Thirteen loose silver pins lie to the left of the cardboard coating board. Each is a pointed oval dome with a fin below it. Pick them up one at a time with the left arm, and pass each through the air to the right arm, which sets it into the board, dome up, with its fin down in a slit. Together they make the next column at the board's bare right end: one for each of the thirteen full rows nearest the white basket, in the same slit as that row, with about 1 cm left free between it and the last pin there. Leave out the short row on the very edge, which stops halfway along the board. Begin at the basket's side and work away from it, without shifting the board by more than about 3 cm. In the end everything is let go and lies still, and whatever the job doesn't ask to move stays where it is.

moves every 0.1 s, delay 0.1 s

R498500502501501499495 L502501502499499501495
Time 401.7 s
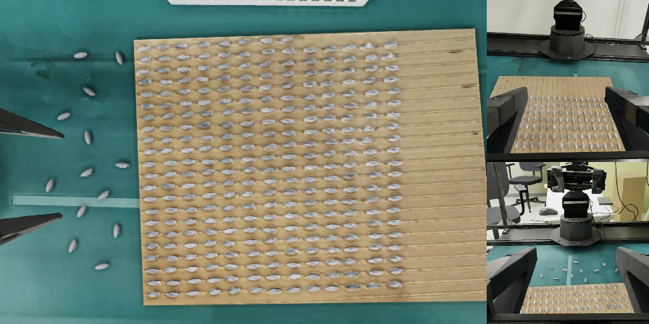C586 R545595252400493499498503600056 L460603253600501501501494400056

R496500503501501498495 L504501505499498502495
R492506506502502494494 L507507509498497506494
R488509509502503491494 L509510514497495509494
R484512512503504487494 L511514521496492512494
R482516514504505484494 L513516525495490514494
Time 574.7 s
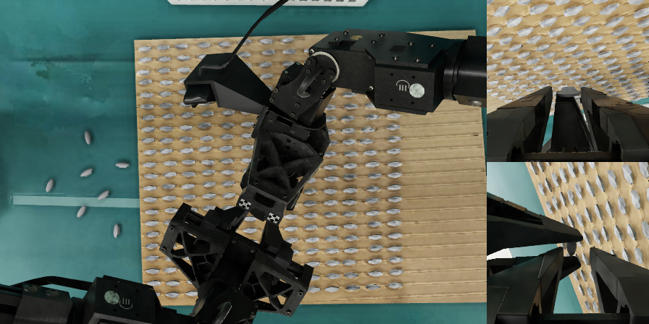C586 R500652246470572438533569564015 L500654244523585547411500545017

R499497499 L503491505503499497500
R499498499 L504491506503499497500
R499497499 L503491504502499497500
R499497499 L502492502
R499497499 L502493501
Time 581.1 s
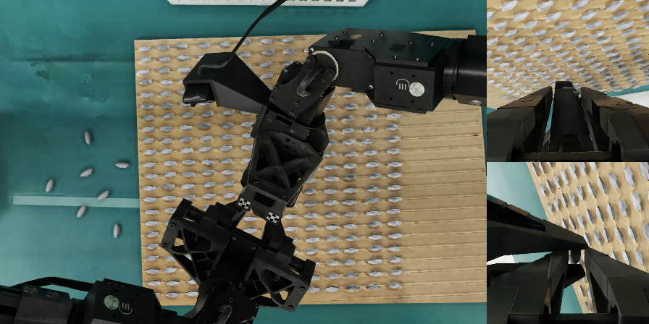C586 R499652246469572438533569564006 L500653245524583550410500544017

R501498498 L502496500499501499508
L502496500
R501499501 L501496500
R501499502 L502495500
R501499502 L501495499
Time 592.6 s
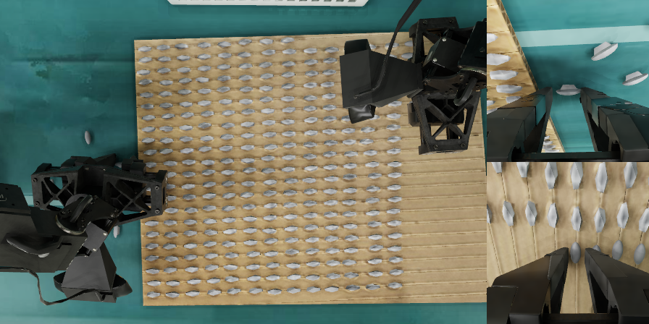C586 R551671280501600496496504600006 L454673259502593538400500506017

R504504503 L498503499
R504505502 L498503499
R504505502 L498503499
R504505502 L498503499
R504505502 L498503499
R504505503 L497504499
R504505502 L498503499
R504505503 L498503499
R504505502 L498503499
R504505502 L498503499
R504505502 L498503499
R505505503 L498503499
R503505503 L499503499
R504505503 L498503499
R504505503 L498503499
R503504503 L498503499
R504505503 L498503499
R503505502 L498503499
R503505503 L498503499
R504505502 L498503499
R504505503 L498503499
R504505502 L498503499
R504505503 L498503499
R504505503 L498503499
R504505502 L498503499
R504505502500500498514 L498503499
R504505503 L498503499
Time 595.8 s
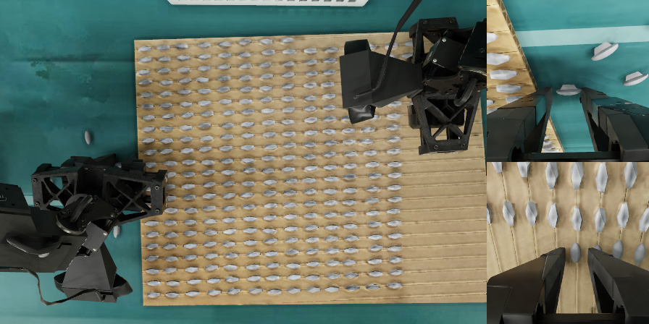C586 R551671280501600496496504600011 L454673259502593538400500506017

R504505503 L498503499
R505505503 L498503499
R505505502 L498503499
R505505502 L498503499
R503500503 L501496499500500499500
R501495503501500498500 L505488499500500498500
R498486503499502499500 L508480497500501498500
R494479501498503500500 L513473494500503498500
R489481499495505499500 L523473489501505498500
R484485498492507498500 L531477486501508498500
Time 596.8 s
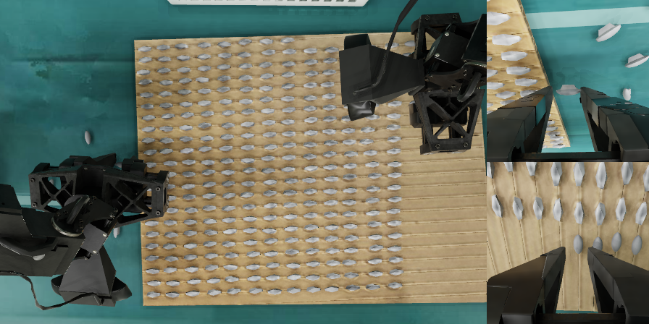C586 R549665279501600493498507600011 L457667259503592538400500508017

R479489495489509498500 L538481483502509497500
R477493494488509499500 L540485482502510498500
R478496494489509499500 L539487483502510498500
R477497493489509499500 L539487483502510498500
R475496490488509499500 L541486483503510497500
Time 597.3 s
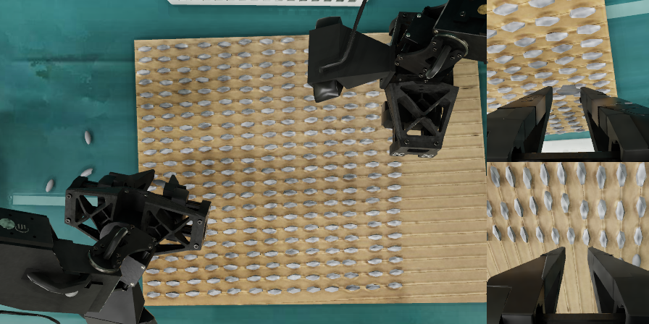C586 R540660274499598478508522597011 L471662253509591539402501520017

R474496489488509500500 L541486482503510498500
R472495487487509501500 L541485481503510497500
R471495485487509501500 L542484481502511497500
R471495484488509501500 L539484482502510497500
R470495482488508501500 L534486484502508497500
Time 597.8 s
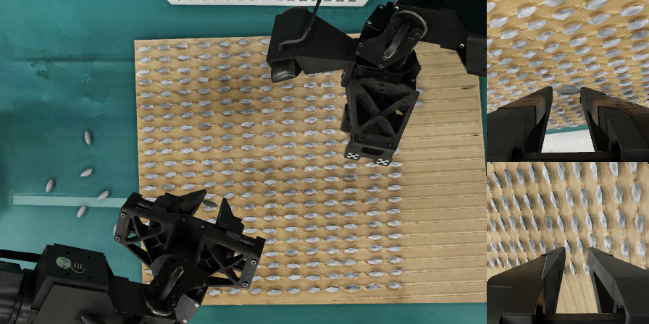C586 R526656267491591460522541589011 L488658245517590541407501536017

R468494479488508502500 L531486486502507497500
R469495480488508502500 L527487487501507497500
R469496479489508503500 L521488490501505497500
R468496479489508503500 L516489492501504497500
R468495480490508503500 L512491493500503498500
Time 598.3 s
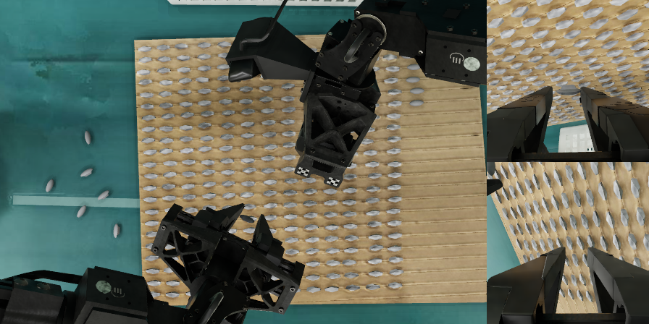C586 R513652257480582447529557577011 L498655242521589542410501543017

R471497482491507503500 L509491494500502498500
R476499485493506503500 L506491494
R481501488494504502500 L504492495
R484501492495503502500 L504492495
R488504494497503501500 L504493496
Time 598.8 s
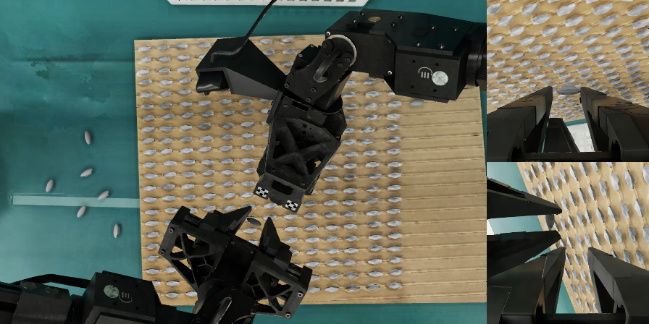C586 R504650250473575440533566568011 L499655242521588542410501544017

R490505495 L502494497
R492506495498501500500 L502494498
R492506496 L500495498500501499500
R493505498 L499495499
R495506499 L500495499
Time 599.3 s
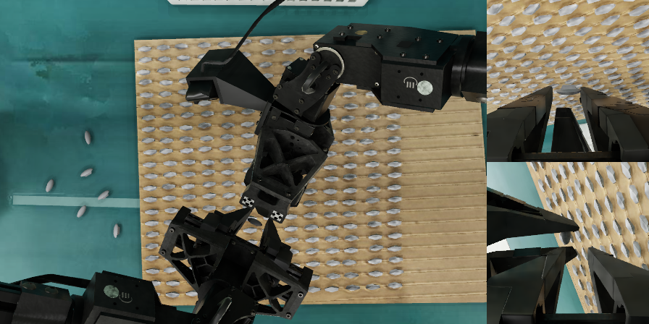C586 R500651247470573438533568565011 L499655241522588541410501544017

R496506499 L500496498
R497506500 L499496499
R498505501 L499496499
R499503502 L500495499
R500502502 L499496499
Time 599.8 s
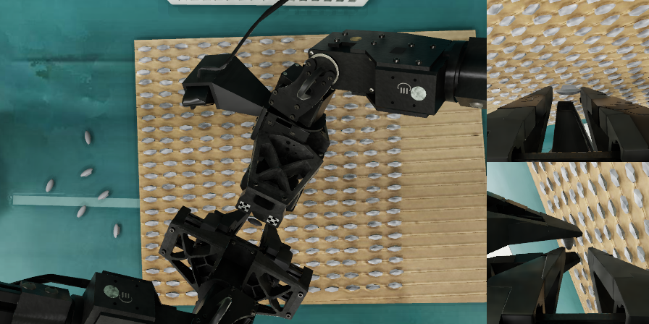C586 R500651246470573438533569565011 L499655241522588542410501544017

R500502502 L500496498
R501503502 L500495499
R500502501 L499495498
R500502502 L500495499
R500502502 L499496499
R501503502 L499495499
R500503502 L499495498
R501502502 L499496499
R501502502 L499496499
R501503502 L500495498
R500502502 L500495499
R500502502 L500496499
R500502502 L499496499
R500502502 L499495498
R500502502 L499496499
R500502502 L500495499
R500502502 L499495499
R500503502 L500496498
R501503502 L500496498
R500502502 L499496499
R500502501 L500495498
R501503502 L500495499
R500502503 L499496498
R500502502 L500495499
R500502502 L500496498
R500502501 L500496500
R501502500 L501497502501500499500
R501502501 L501495505503499499500
R502502500 L502494506504499498500
R502502500 L503492508504499497500
R502502501 L505490507504500496500
R502502500 L504490507504500497500
R501502501 L504491506504499497500
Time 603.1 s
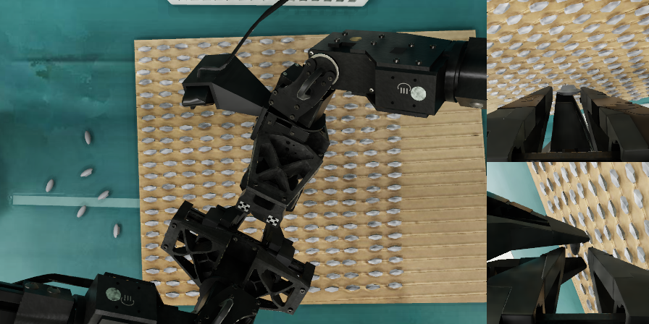C586 R500651246470573438533569565011 L500654244523585546411500545017

R502502500 L503491506503499497500
R502502501 L503492504502499497500
R502502500 L503493501
R502501500 L502494501
R502502500 L502494500
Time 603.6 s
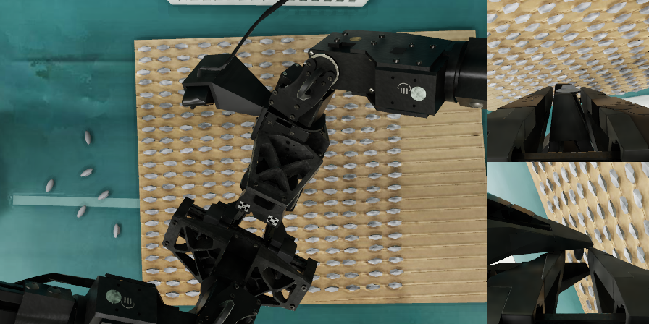C586 R500651246470573438533568565012 L501653245524584549410500544017

R502502500 L502494501
R502501500 L502494501
R502501500 L502494500
R502502501 L502494500
R502502500 L502494501
R502502500 L501494500
R502502500 L501495500
R502501500 L501496500
R502501500 L501496500
R501501501 L501495500
R502501500 L501496500
R502502500 L502495500
R502502500 L501496499
R502501500 L501496500
R502502500 L501495500
R502501500 L501496499
R502502499 L501495500
R502502500 L501496500
R502502500 L501496500
R502502500 L501496500
R502502500 L502495500
R502501500 L501495500
R502503500 L501496500
R502502501501499500500 L502495500
R502503501 L501495500
R503504502502499500500 L501495501501501499500
R503503502 L502495502
R503503501502499499495 L501495502
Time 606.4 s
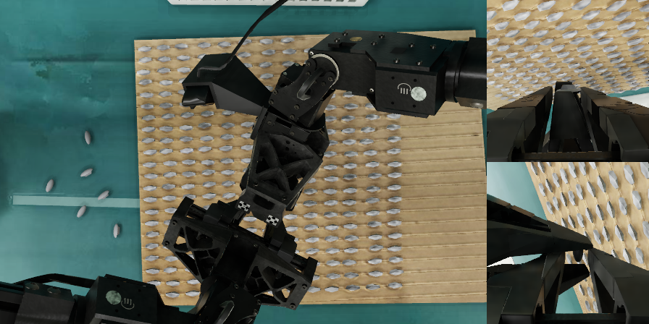C586 R500651246470573439533568565012 L501653246524583550410500544017

R503503501501499499495 L502495501
R503503500501499499495 L502495501
R502502500500499499495 L501495500
R502502500500500499495 L501495501
R502502501500500499495 L501495501
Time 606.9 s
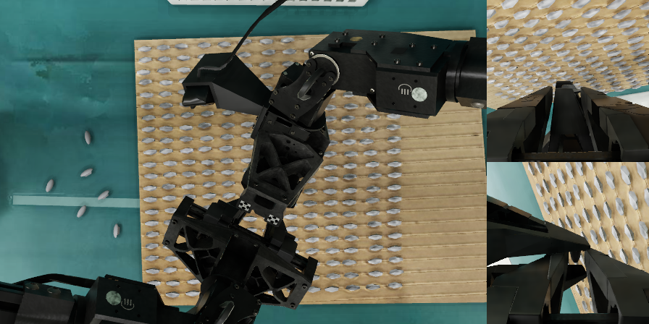C586 R500652246470574440533567566006 L501653246524583550410500544017

R502503500500500499507 L501495500
R502502500 L502495500
R502502500 L502495500
R502503500 L501495501
R502502499 L501495501
R502502500 L501496500
R502502500 L501495501
R502502500 L501495501
R502502499 L501495500
R502502500 L501495500
R502502500 L501495501
R503503499 L501496500
R502502500 L501495501
R502502500 L501495500
R502503499 L501495500
R502502499 L501495500
R502502500 L502496500
R502502499 L501495500
R502502499 L501496500
R502502500 L501496501
R502502500 L501496501
R502502500 L501495500500501499514
R502502500 L501496500500501499512
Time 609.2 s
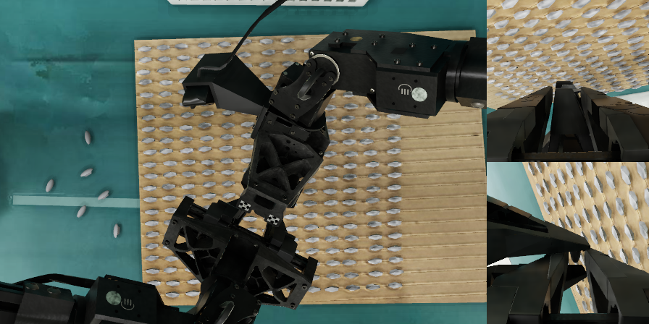C586 R500652246470574440533567566006 L501653246524583550410500544019

R502502500 L501496500500500499507
R501502500 L500497499
R502502499 L500498499
R502502500 L500498499
R500495504500500501500 L500497496
R499490508 L499496492498501500500
R507487516501500500500 L494494491498500500500
R513484523502500500500 L488494492498498500500
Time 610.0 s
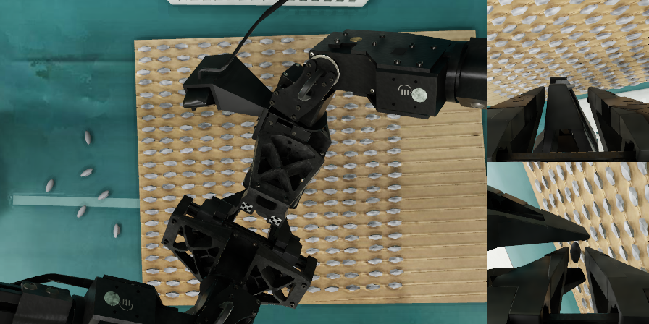C586 R501651246472574439533567567006 L501652246524583551410500544029

R522489531506498499500 L480498494498494501500
R530496534508496497500 L473504496497490502500
R523499524506496498500 L478505498498492502500
R524503522507495498500 L477506501497492502500
R528508523509494497500 L473508504497489502500
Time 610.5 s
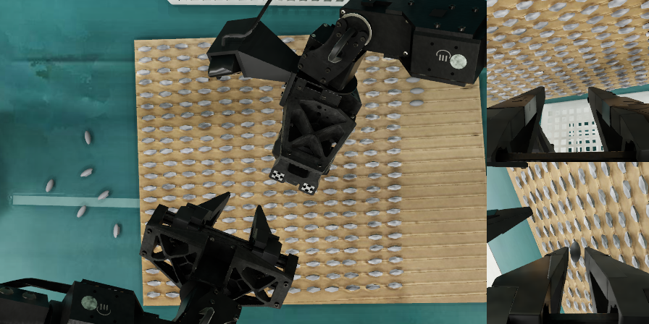C586 R509649256477580444531561573006 L494651246519584551406501534029

R532508525510493496500 L470510506496487502500
R534509527511493496500 L467511507496486502500
R535511528512493497500 L465511506496485502500
R533511524512493497500 L468511506496486502500
R534512523513492497500 L465512506496485502500
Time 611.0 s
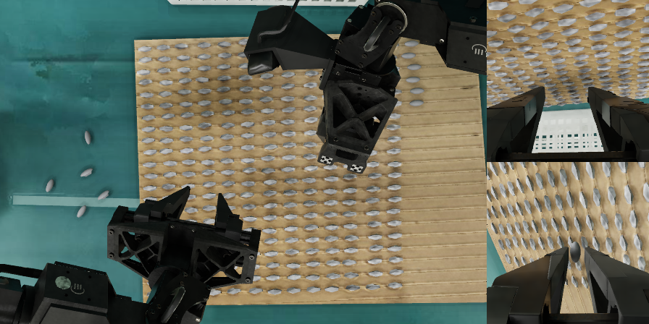C586 R523653265487588455524547585006 L482654248508587549401501515029

R535513522514491497500 L462513507496483501500
R529511519511493498500 L467511506497486501500
R529512516512493498500 L465513506496486502500
R532515514514491497500 L461514507495483502500
R525512510511493498500 L468512506496487502500
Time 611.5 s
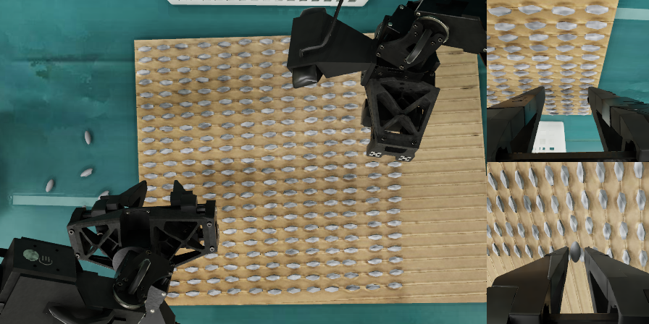C586 R537659273496596474512527596006 L466658251496589545401501489029

R525512508511492498500 L467512505496486501500
R527514506513491498500 L462514505496483501500
R522511504511492499500 L468512504497486501500
R519511503509493499500 L466513506497486501500
R518513503509494499500 L463514505496485500500
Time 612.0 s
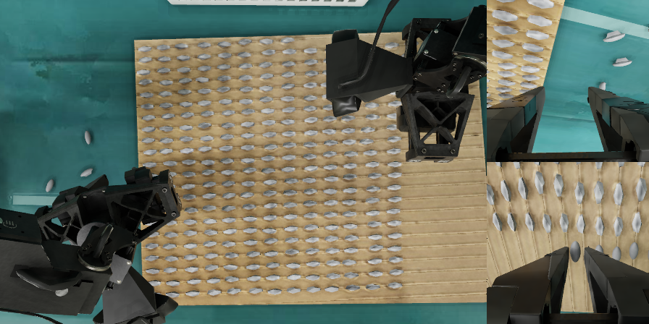C586 R546663275499599489501511599006 L454662254488591539405501468029

R515511502507495499500 L469512504497487501500
R511512501505497499500 L473513504497489501500
R509514501503498498500 L474514503497490501500
R508513500 L477512503498491502500
R506511500 L482513502499494502500
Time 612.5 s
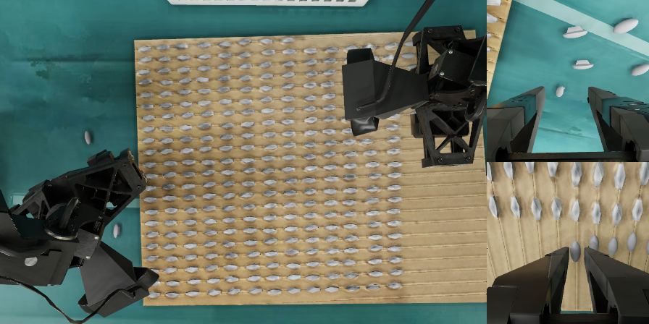C586 R550666276499600496496504600006 L445665256484593534411502454029

R505510500 L484515501499495503500
R505510500 L486516500499496503500
R504508500 L488513500499497503500
R504507500 L489512500499499504500
R505507500 L491511501500499504500
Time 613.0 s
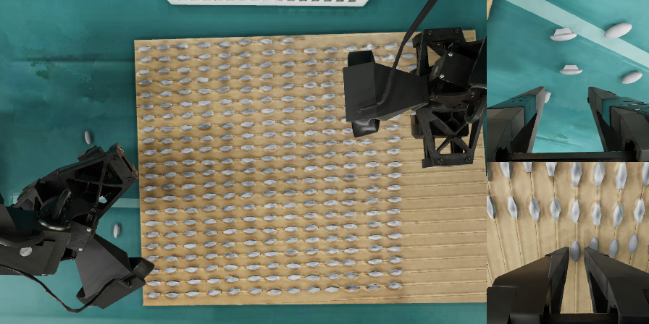C586 R550667276499600497496503600006 L442668256483593532414502450029

R503504500500500499500 L491511501500499504500
R501502501 L491509501500499504500
R502502501 L494506500500499502500
R502502500 L496504500
R501502501 L495504499
